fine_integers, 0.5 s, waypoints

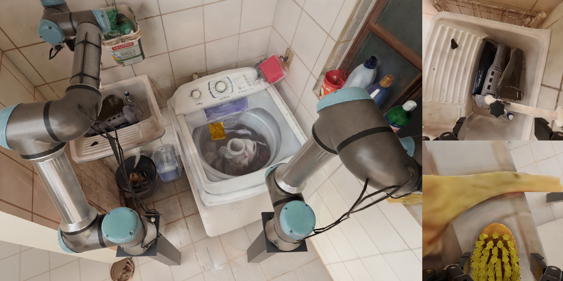R 192 -792 16, 0 -9 -100, -1 100 -9, 79. L 679 528 210, 0 0 -100, 86 52 0, 87. Camera -189 -21 962, 52 1 -85, -2 -100 -2
19203,-79213,1553,90,-31383,1410,7850,67928,52752,21012,-15431,-27310,-29,8676

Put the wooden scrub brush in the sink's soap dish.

19204,-79314,489,62,-31419,1391,7821,67933,52753,20990,-15437,-27307,-30,8721
